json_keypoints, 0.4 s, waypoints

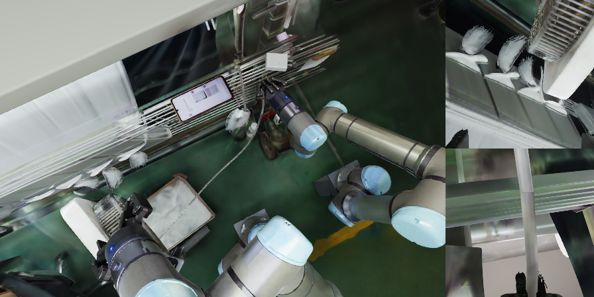R 528 8 753, 95 7 -32, -2 98 17, 8. L 269 536 1096, 50 35 -79, -58 81 -1, 88. Camera 211 318 1667, 16 -8 -98, -45 -89 0
{"right": {"points": [414.6, -0.7, 791.2, 528.3, -5.8, 750.8, 527.8, 21.3, 755.5]}, "left": {"points": [209.0, 493.3, 1190.8, 238.1, 579.5, 1095.8, 300.8, 492.0, 1096.6]}}

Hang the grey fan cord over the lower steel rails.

{"right": {"points": [370.9, -8.5, 778.7, 481.7, -8.1, 731.5, 482.5, 11.0, 737.7]}, "left": {"points": [209.2, 493.3, 1190.8, 238.4, 579.4, 1095.8, 301.0, 491.9, 1096.6]}}
